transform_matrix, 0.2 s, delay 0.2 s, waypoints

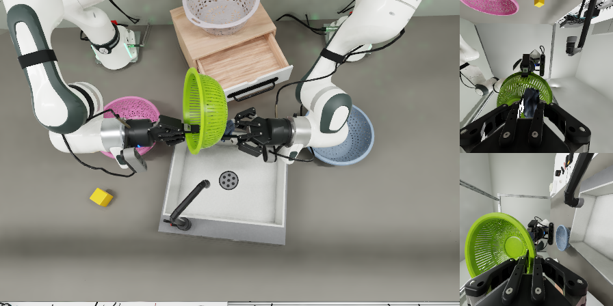R 540 -90 372, -7 100 -6, 5 -6 -100, 12. L 555 -8 392, 11 -94 32, 99 12 -1, 31. Camera 843 23 1026, -34 -3 -94, 1 100 -4
right matrix: 0.996 0.052 -0.068 0.540 0.071 -0.057 0.996 -0.090 0.048 -0.997 -0.060 0.372; gripper: 0.012
left matrix: 0.031 0.993 0.111 0.555 -0.323 0.115 -0.940 -0.008 -0.946 -0.007 0.324 0.392; gripper: 0.031

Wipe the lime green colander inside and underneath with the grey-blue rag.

right matrix: 0.996 0.050 -0.073 0.540 0.076 -0.054 0.996 -0.090 0.045 -0.997 -0.057 0.373; gripper: 0.000
left matrix: 0.044 0.996 0.083 0.562 -0.352 0.094 -0.931 0.010 -0.935 0.012 0.355 0.448; gripper: 0.000
